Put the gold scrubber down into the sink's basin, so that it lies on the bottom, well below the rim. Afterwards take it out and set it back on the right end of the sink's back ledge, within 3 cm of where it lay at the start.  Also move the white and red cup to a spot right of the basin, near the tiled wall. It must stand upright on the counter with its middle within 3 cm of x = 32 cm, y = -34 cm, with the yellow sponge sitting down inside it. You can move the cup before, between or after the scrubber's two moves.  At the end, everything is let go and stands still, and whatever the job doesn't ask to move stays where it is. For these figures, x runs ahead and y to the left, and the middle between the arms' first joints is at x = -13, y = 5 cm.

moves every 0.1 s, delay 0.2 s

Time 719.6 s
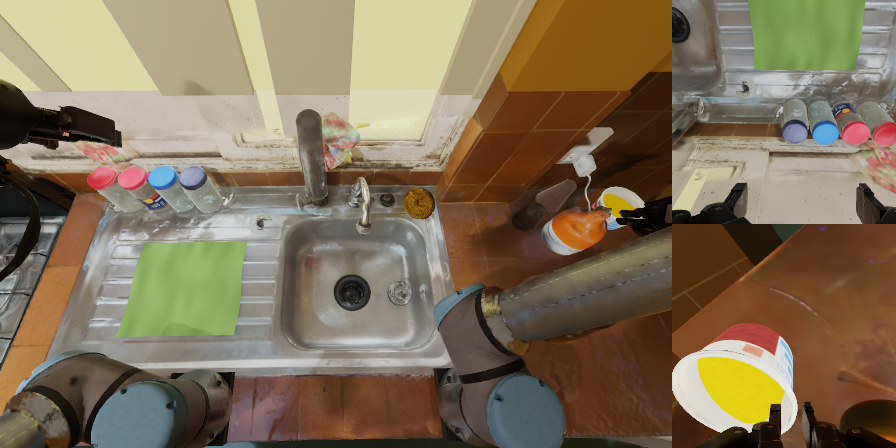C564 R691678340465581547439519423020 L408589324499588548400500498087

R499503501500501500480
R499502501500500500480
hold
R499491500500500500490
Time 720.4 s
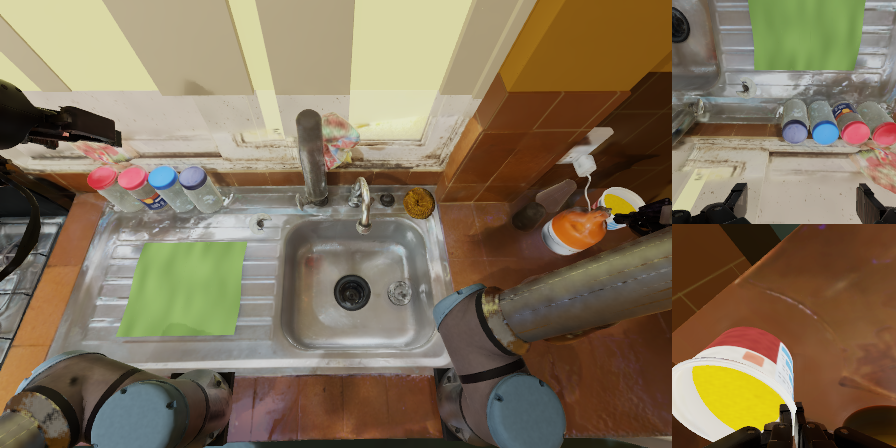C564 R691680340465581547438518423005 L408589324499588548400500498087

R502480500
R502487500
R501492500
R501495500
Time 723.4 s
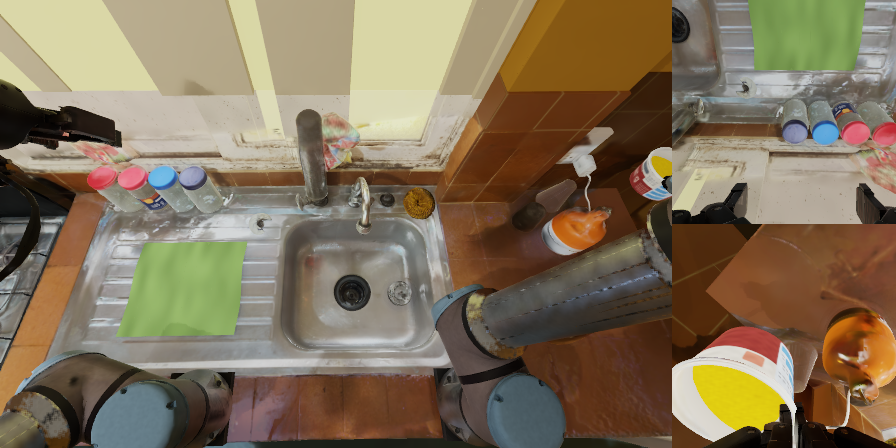C564 R680634340471581550430518431005 L408589324499588548400500498087

R417436496500516500495
R412442496500517500495
R409447496500517500495
R408449496500517500495
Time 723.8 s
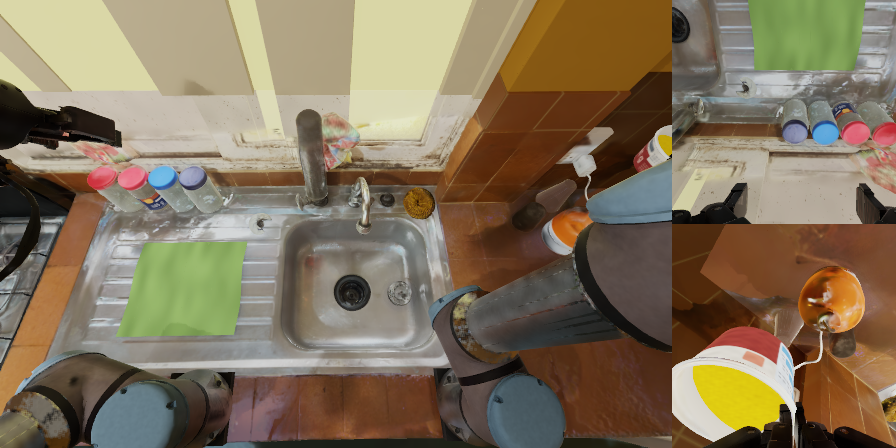C564 R662616339477582553422517440005 L408589324499588548400500498087

R406453495500517500495
R406455494499518500495
R403466494499517500495
R401475494499517500495
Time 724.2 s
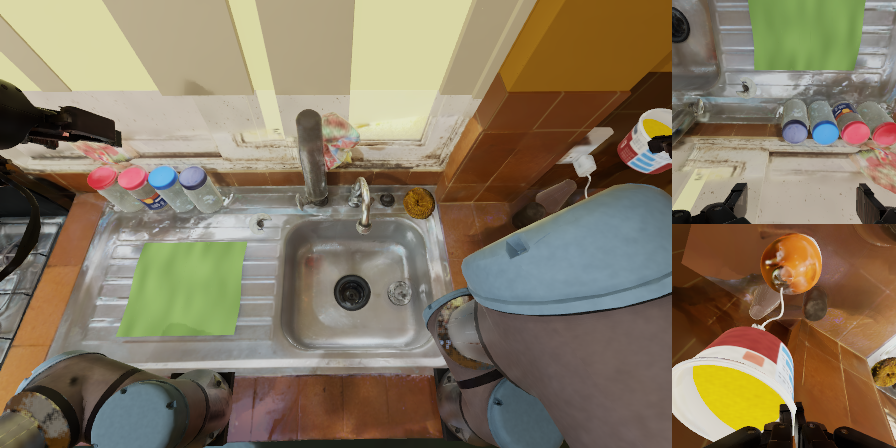C564 R640604339485582555414517451005 L408589324499588548400500498087

R404500494500514500495
R407521495500511500495
R420547495500507500495
R432566496500504499495
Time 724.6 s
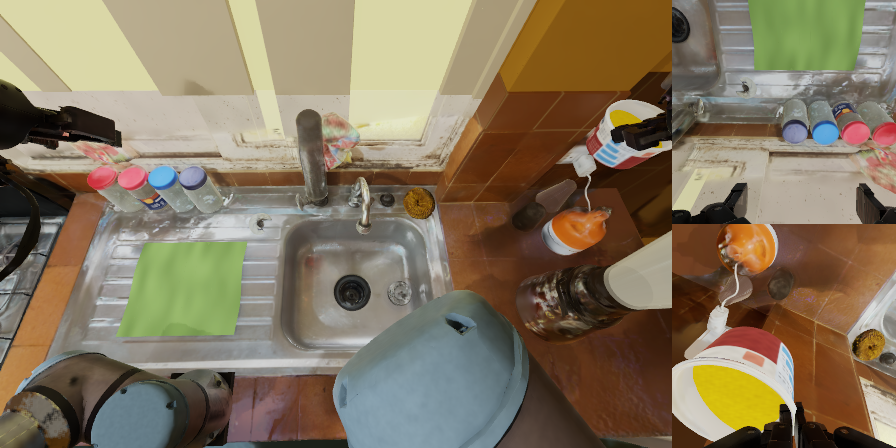C564 R616598337492582556408516463005 L408589324499588548400500498087

R447581497501500499495
R457591497501498499495
R464596498501496499495
R468599498500495500495
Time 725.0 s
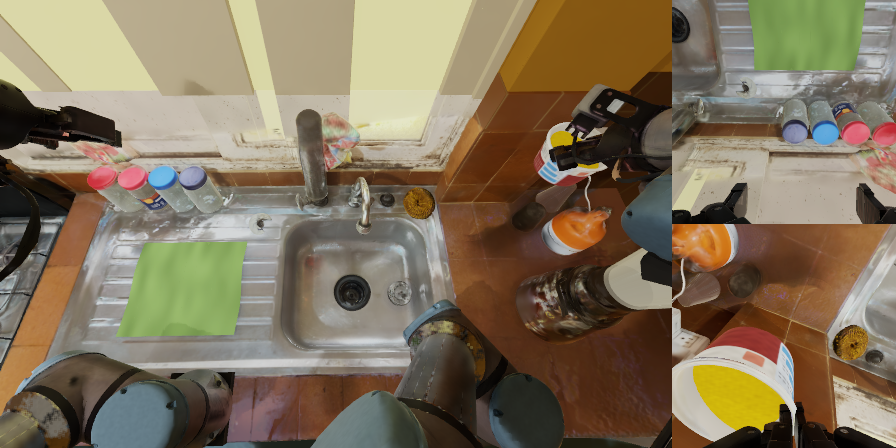C564 R599612337495582556407516467005 L408589324499588548400500498087

R469600498500495500495
R470601498500495500495
R472599498500495500495
R473597498500495500495
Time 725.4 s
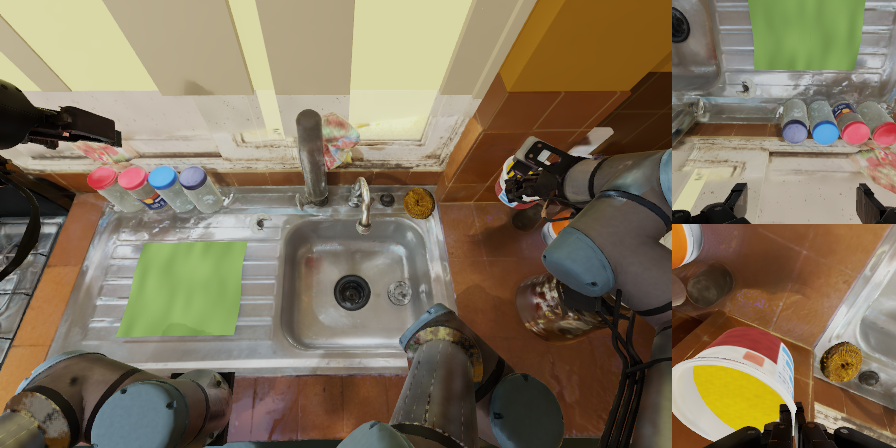C564 R591636336493582556408517464005 L408589324499588548400500498087

R478590500500496499495
R483583502
R489569503
R493557503
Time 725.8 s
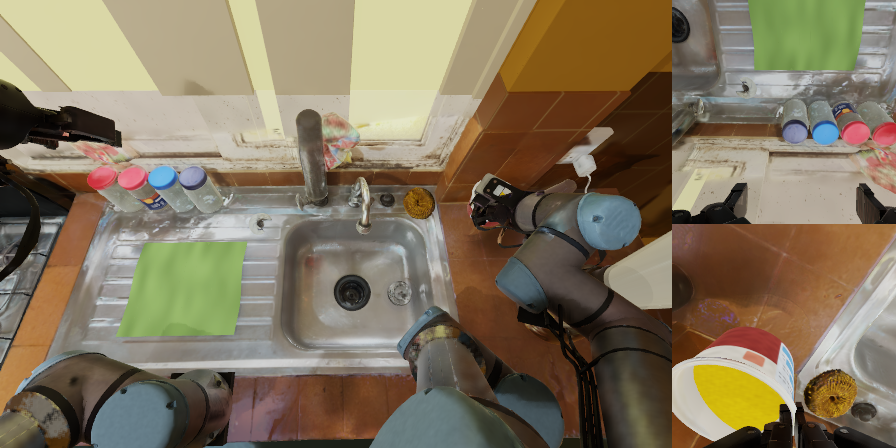C564 R585659337490582556410516460005 L408589324499588548400500498087

R496544502
R498535501
R499524500
R499515500
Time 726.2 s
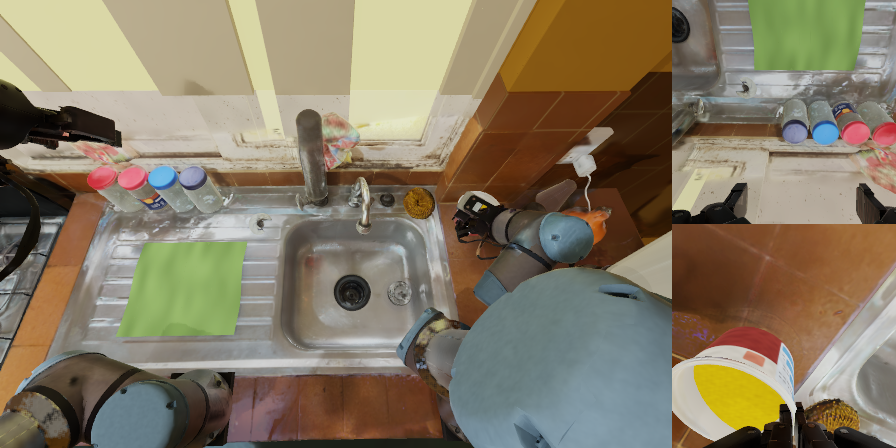C564 R583673337490582556410517459005 L408589324499588548400500498087

R500508500
R500503500
hold
hold
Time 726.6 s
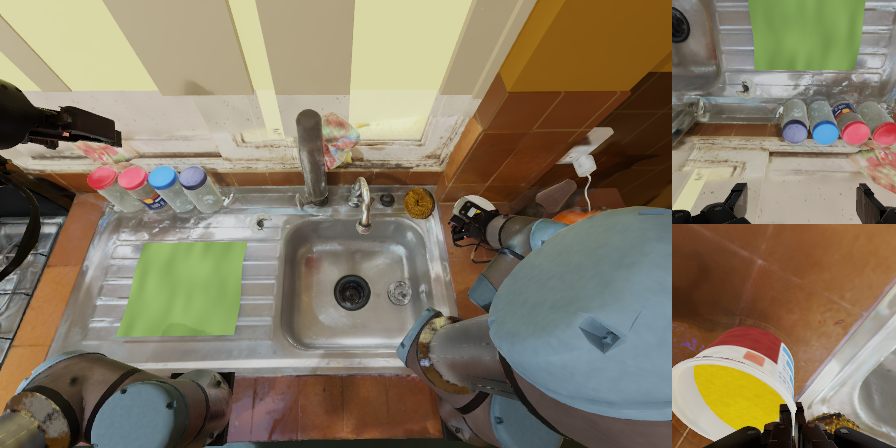C564 R583679337490582556410517459005 L408589324499588548400500498087

R500500500501500500514
R500499500501500500513
R500499500501500500513
R500498500500500500513
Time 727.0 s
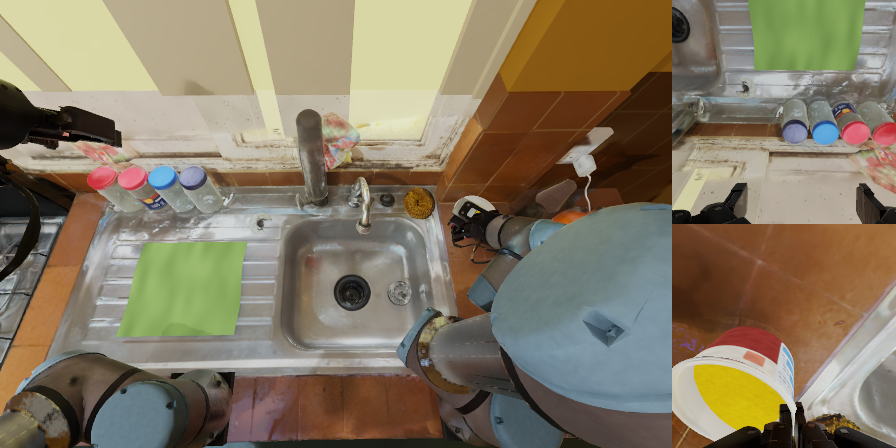C564 R583679337490582556410517459005 L408589324499588548400500498087

R498489499500500500507
R497480499
R495466497500500500517
R493454496500500500517
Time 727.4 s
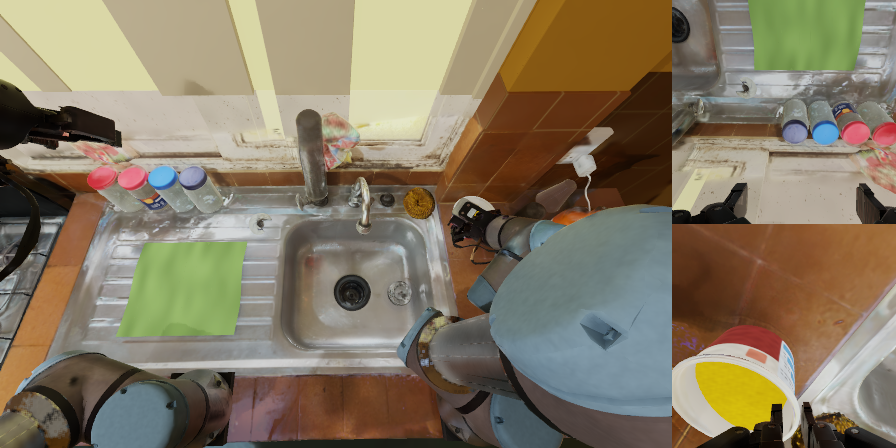C564 R583678337490582556410517460018 L408589324499588548400500498087

R492445493500500500540
R490439492500500500540
R491444491500500500540
R492450492500500500540
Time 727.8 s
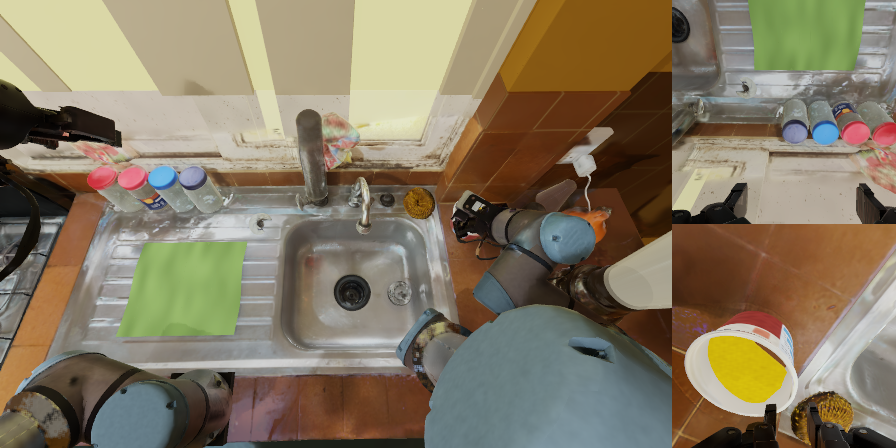C564 R581669336490582557410517459031 L408589324499588548400500498087

R494465494500500500540
R496478496500500500530
R498487498500500500524
R499493499500500500516
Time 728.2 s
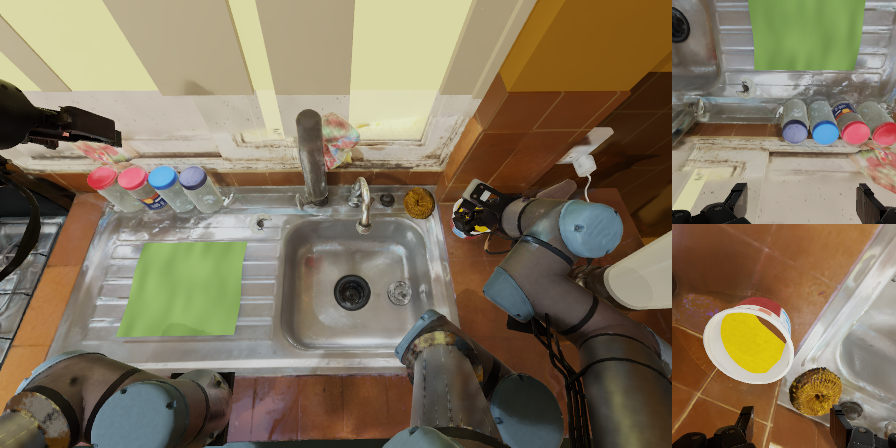C564 R580657335490582557410517460068 L408589324499588548400500498087

R499496500499500500507
R500498500
hold
hold
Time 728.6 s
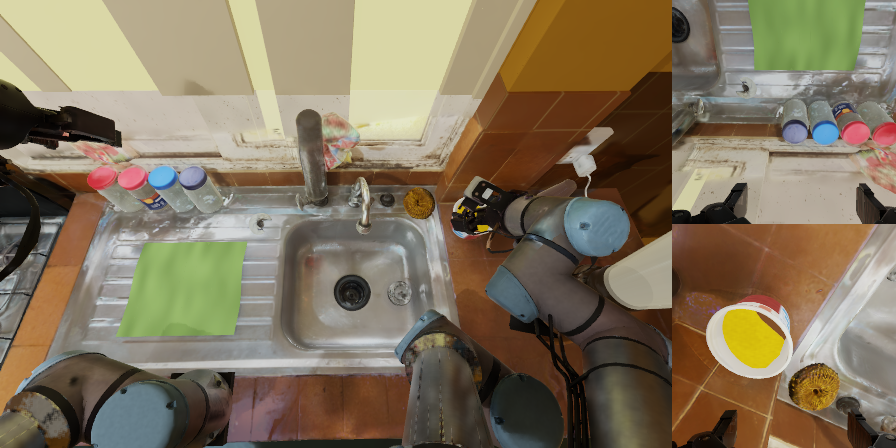C564 R579655334490582557410517459088 L408589324499588548400500498087

hold
hold
hold
hold
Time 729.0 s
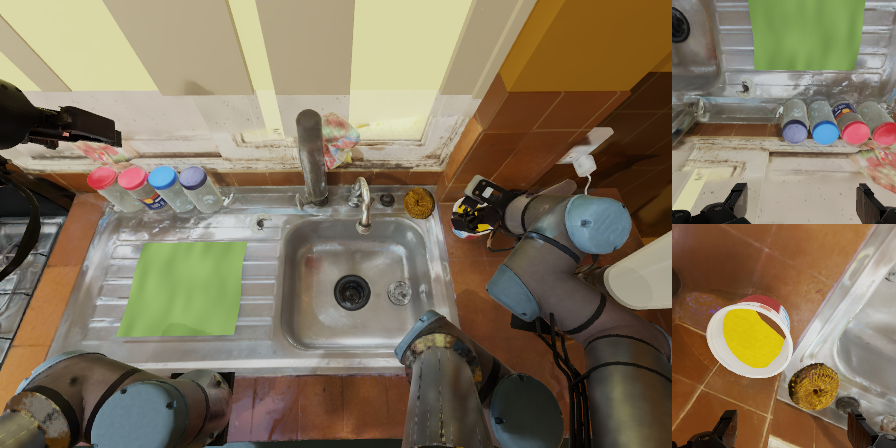C564 R579654334490582556410517459088 L408589324499588548400500498087

hold
hold
hold
hold
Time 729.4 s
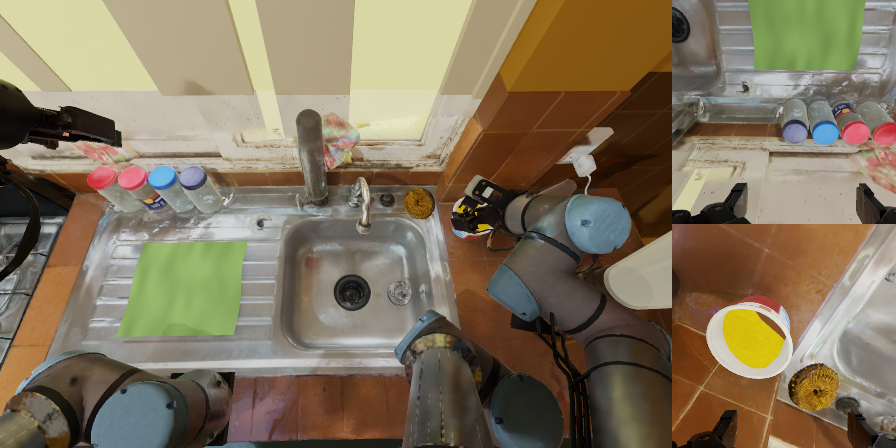C564 R579654334490582556410517459088 L408589324499588548400500498087

hold
hold
hold
hold
